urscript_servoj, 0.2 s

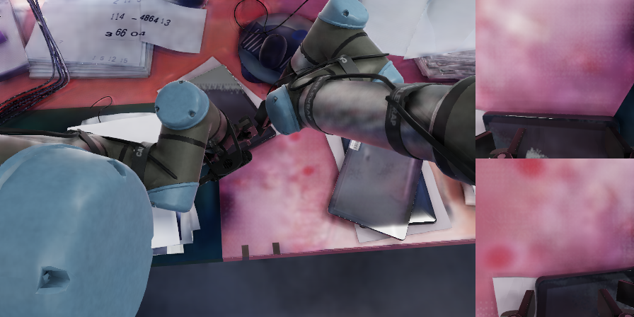R joints -62 -115 -112 -42 113 -188, 505 -71 43, -18 36 -91, -55 73 40, 61. L joints -103 -108 -131 -13 80 140, 455 14 33, 24 -24 -94, -38 87 -32, 74. Camera 19 11 826, 46 -1 -89, -2 -100 0
servoj([-1.0868, -2.0042, -1.9467, -0.7255, 1.9767, -3.2754]) # right
rq_move(78) # right
servoj([-1.7928, -1.8774, -2.2876, -0.2225, 1.3902, 2.4511]) # left
rq_move(40) # left

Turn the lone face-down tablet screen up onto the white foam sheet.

rq_move(80) # right
servoj([-1.7930, -1.8688, -2.2845, -0.2363, 1.3907, 2.4511]) # left
rq_move(42) # left
